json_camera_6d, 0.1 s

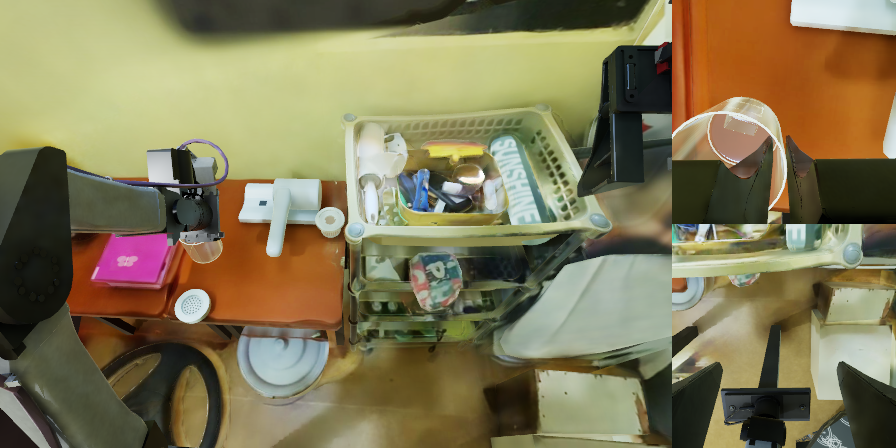R 276 -38 315, 6 8 99, 100 4 -7, 87. L -252 17 721, -1 -2 100, 100 -5 1, 9. Camera 724, -4 -54 -84
{"right": {"position": [0.276, -0.038, 0.315], "rotation": [0.041, -0.996, 0.081, 0.997, 0.036, -0.068], "gripper": 0.087}, "left": {"position": [-0.252, 0.017, 0.721], "rotation": [-0.045, -0.999, -0.021, 0.999, -0.045, 0.007], "gripper": 0.009}}

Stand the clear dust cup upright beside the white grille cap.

{"right": {"position": [0.276, -0.038, 0.315], "rotation": [0.041, -0.996, 0.081, 0.997, 0.036, -0.068], "gripper": 0.087}, "left": {"position": [-0.251, 0.022, 0.737], "rotation": [-0.042, -0.999, -0.034, 0.999, -0.041, -0.016], "gripper": 0.000}}
